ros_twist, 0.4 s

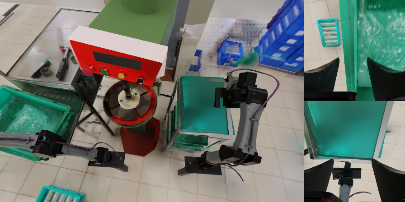R 269 -351 307, 48 0 -88, 2 -100 1, 87. L -15 784 253, 13 55 -83, 98 -21 1, 63. Camera -126 21 976, 51 2 -86, 6 -100 1

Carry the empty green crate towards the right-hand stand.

right_twist: {linear: {x: 0.000, y: 0.000, z: 0.000}, angular: {x: 0.00, y: 0.00, z: 0.00}}
right_gripper: {position: 0.087}
left_twist: {linear: {x: 0.001, y: 0.004, z: -0.035}, angular: {x: -0.04, y: 0.00, z: 0.03}}
left_gripper: {position: 0.063}
